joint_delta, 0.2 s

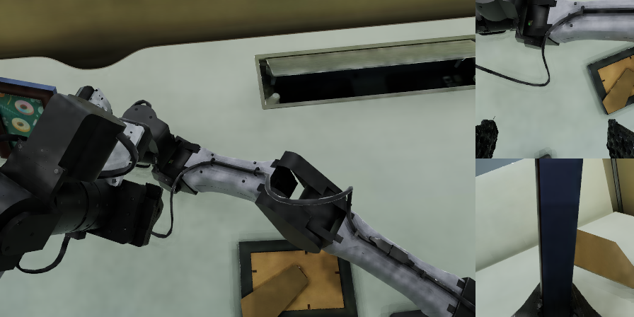R joints 53 168 134 35 -20 20, 406 323 96, 30 95 1, 90 -28 -33, 13. L joints -41 68 88 -85 0 -16, 181 159 291, 33 -27 -91, -44 -89 10, 77. Camera -44 51 855, 43 -5 -90, -12 -99 0

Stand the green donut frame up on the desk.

R498508504493497505487 L500500500500500500499
